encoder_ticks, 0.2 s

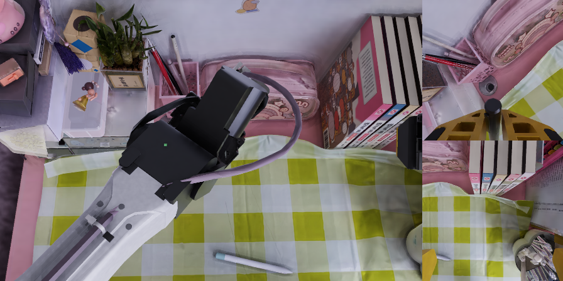R joints -12 78 97 -84 -7 -11, 274 -270 305, 44 3 -90, 1 -100 -3, 94. L joints -38 89 79 -45 -20 11, 351 31 216, 63 -6 -77, -54 -75 -39, 10. Camera 61 31 813, 39 -1 -92, -2 -100 0
1907,2932,3152,1088,1974,1928,94,1613,3062,2948,1533,1822,2172,10

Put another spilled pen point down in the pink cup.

1907,2932,3152,1088,1974,1928,94,1637,3035,2900,1629,1796,2111,0
